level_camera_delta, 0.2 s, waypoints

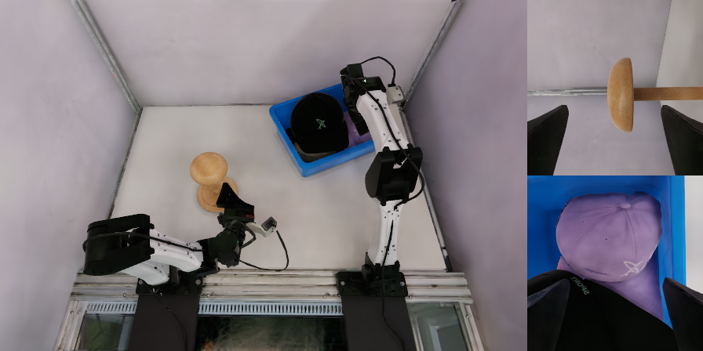R 312 766 675, 55 74 38, 31 25 -92, 88. L -120 769 394, 14 1 99, -2 100 0, 88. Camera 965, -2 86 51, 100 3 0

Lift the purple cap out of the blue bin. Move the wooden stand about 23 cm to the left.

R502502500500499501484 L497501503500500500486
